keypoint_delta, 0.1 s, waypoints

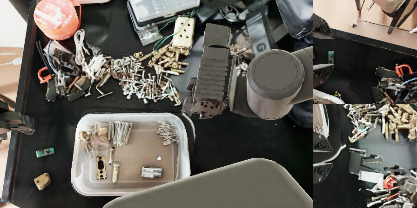R 100 723 161, 0 100 -1, 98 0 -20, 22. L -308 689 110, 0 100 0, 98 0 22, 49. Camera 802, 0 97 24, 100 0 0

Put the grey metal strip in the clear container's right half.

R546504554496499509502499496 L499501500505499500496499499
